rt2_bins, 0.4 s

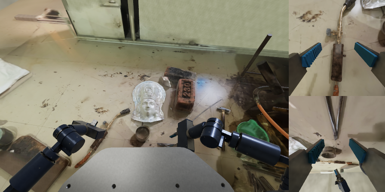R 415 -153 94, 6 45 -89, -99 16 1, 55. L 498 281 100, 43 -19 -88, -39 -92 1, 72. Base. Camera 153 -1 901, 59 1 -80, 0 -100 -1

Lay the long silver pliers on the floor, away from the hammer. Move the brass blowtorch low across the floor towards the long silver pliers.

0 128 128 143 128 127 129 105 127 128 141 128 129 128 54 128 128 128
